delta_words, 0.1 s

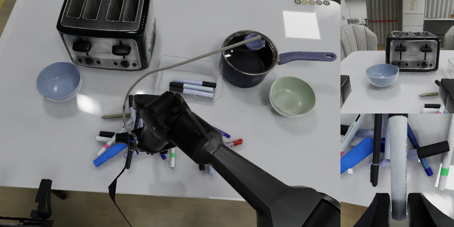R -52 579 180, -21 98 4, 98 21 4, 15. L -296 499 79, 5 -4 100, 100 5 -5, 88. Camera 692, 0 91 42, 100 0 0

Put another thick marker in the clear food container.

R right 16 up 5 away 23 tipaway 2 ccw 6 close 15
